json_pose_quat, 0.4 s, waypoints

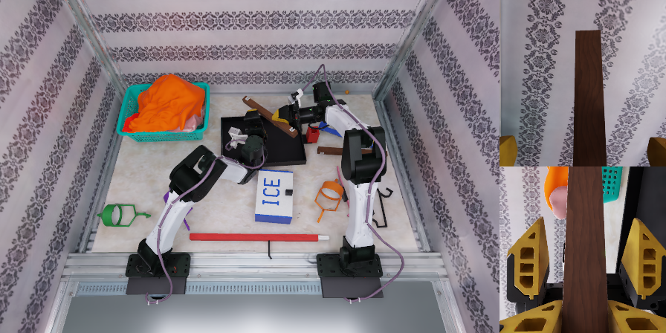R 472 -83 166, 4 96 -26, 6 -27 -96, 22. L 500 -15 146, 100 -3 6, -5 24 97, 77. Camera -164 -4 945, 50 2 -87, 0 -100 -2
{"right": {"position": [0.472, -0.083, 0.166], "rotation": [0.606, -0.795, -0.011, -0.034], "gripper": 0.022}, "left": {"position": [0.500, -0.015, 0.146], "rotation": [0.579, 0.431, 0.535, 0.439], "gripper": 0.077}}

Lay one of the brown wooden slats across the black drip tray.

{"right": {"gripper": 0.000}, "left": {"position": [0.545, -0.013, 0.152], "rotation": [0.587, 0.425, 0.533, 0.437], "gripper": 0.076}}
